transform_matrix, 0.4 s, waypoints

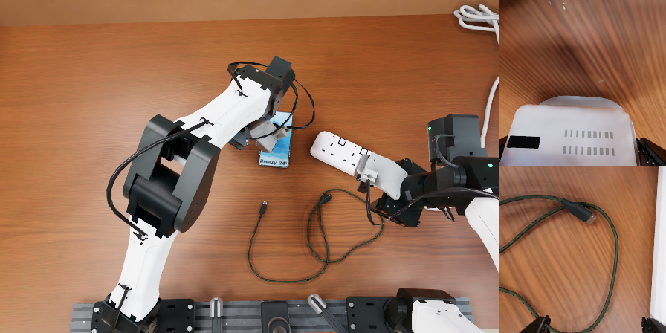R 217 -206 129, 16 33 -93, 88 -47 -2, 45. L 415 77 35, 21 36 -91, -88 48 -2, 60. Camera 59 24 770, 33 2 -94, -1 -100 -2
right matrix: 0.443 0.882 0.159 0.217 0.818 -0.470 0.330 -0.206 0.366 -0.016 -0.930 0.129; gripper: 0.045
left matrix: -0.427 -0.879 0.212 0.415 -0.803 0.477 0.358 0.077 -0.416 -0.017 -0.909 0.035; gripper: 0.060

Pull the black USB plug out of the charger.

right matrix: 0.435 0.882 0.182 0.217 0.805 -0.472 0.359 -0.206 0.403 -0.009 -0.915 0.141
left matrix: -0.431 -0.885 0.177 0.412 -0.805 0.465 0.367 0.083 -0.407 0.016 -0.913 0.023; gripper: 0.019
